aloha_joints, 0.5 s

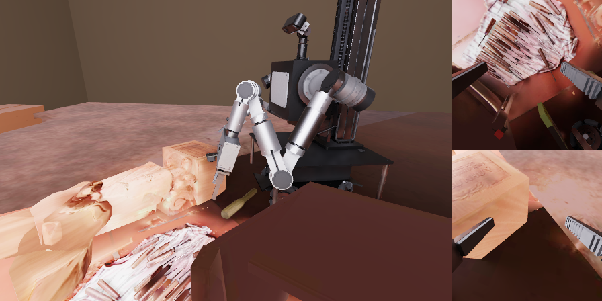R joints 65 -70 -69 -138 28 65 2, 317 -399 294, 79 0 -62, 0 -100 0, 92. L joints -117 -84 108 -132 -13 140 -22, 403 394 342, 29 0 -96, -8 -100 -3, 92. Camera 436 1045 702, -10 -93 -34, -99 10 0
[-2.045, -1.474, 1.879, -2.309, -0.224, 2.435, -0.381, 1.00, 1.135, -1.215, -1.199, -2.409, 0.492, 1.126, 0.036, 1.00]

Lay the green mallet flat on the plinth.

[-2.047, -1.498, 2.057, -2.112, -0.376, 2.206, -0.063, 1.00, 1.135, -1.215, -1.199, -2.409, 0.492, 1.126, 0.036, 1.00]
